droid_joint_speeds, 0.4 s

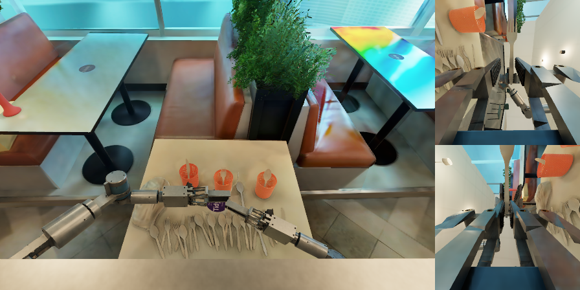R joints 90 -99 -65 -57 88 87 -37, 367 -45 249, 44 89 9, 4 8 -100, 9. L joints -101 -81 126 -71 -107 56 15, 404 -30 245, 5 -99 -9, 0 -9 100, 29. Torso joints 191. Base. Camera 51 0 916, 66 0 -75, 0 -100 0

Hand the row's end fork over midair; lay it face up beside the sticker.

[0.00, 0.01, -0.01, 0.00, 0.01, -0.01, 0.00, 1.00, -0.03, -0.04, 0.02, 0.04, 0.01, -0.01, 0.00, 0.71, 0.000, 0.000, 0.000, 0.000]
